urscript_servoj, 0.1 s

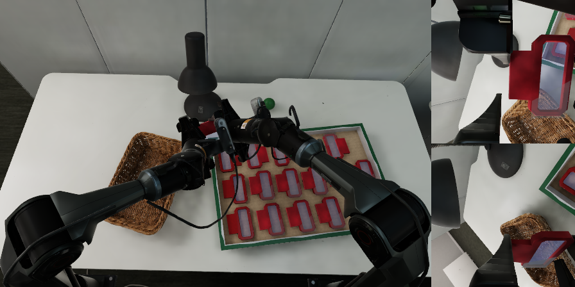R joints 33 104 -76 26 27 67, 391 -10 208, 41 53 -74, -68 -36 -64, 70. L joints -51 103 -70 53 43 -18, 365 45 205, 69 -1 -72, -68 -35 -64, 88. Camera 0 0 889, 46 0 -89, 2 -100 1
servoj([0.5788, 1.8202, -1.3182, 0.4597, 0.4769, 1.1657]) # right
rq_move(78) # right
servoj([-0.8975, 1.7983, -1.2215, 0.9303, 0.7469, -0.3077]) # left
rq_move(34) # left

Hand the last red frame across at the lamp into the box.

servoj([0.5736, 1.8202, -1.3181, 0.4543, 0.4857, 1.1598]) # right
rq_move(100) # right
servoj([-0.9233, 1.7541, -1.2111, 0.8931, 0.7902, -0.2918]) # left
rq_move(29) # left
